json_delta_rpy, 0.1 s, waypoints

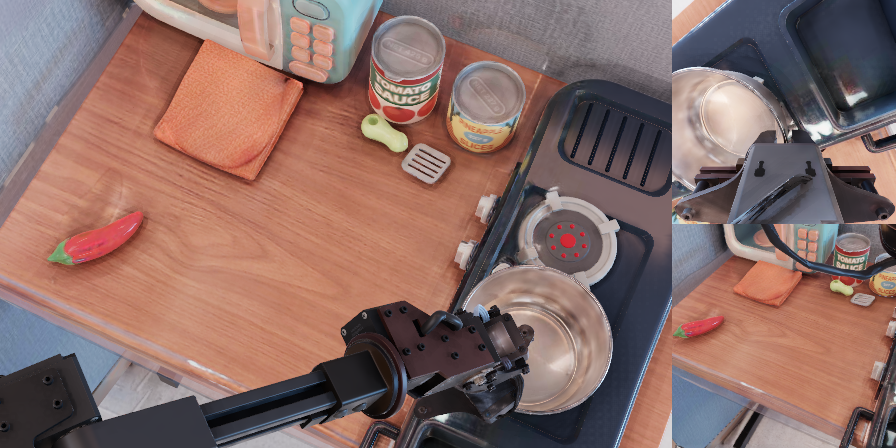R 264 -188 90, 20 -10 -98, -85 47 -22, 12. Camera 38 -182 854, 35 18 -92, 45 -89 0

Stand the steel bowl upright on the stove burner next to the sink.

{"arm": {"position": {"x": 0.5, "y": 1.0, "z": 0.2}, "rotation": {"roll": 0.1, "pitch": -0.1, "yaw": 0.7}, "grip": 0.51}}
